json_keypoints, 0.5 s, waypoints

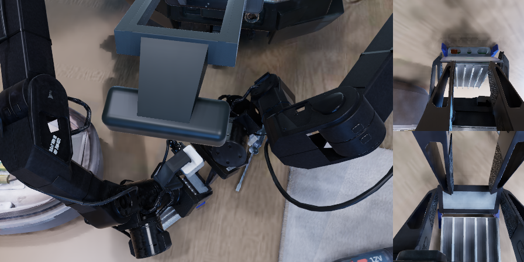R 211 -5 41, -56 54 -63, 69 72 0, 64. L 198 7 51, 29 -28 -91, 68 74 0, 30. Camera 518 42 758, -51 -8 -86, -16 99 0
{"right": {"points": [278.2, -69.1, 117.4, 182.2, -34.9, 41.6, 240.2, 25.3, 41.4]}, "left": {"points": [162.4, 40.4, 160.9, 214.8, 25.8, 51.0, 180.6, -11.3, 51.2]}}

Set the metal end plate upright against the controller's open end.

{"right": {"points": [279.3, -68.3, 118.6, 182.2, -32.6, 45.5, 238.5, 26.2, 44.8]}, "left": {"points": [165.4, 35.5, 156.4, 216.8, 21.1, 46.1, 182.9, -15.3, 46.3]}}
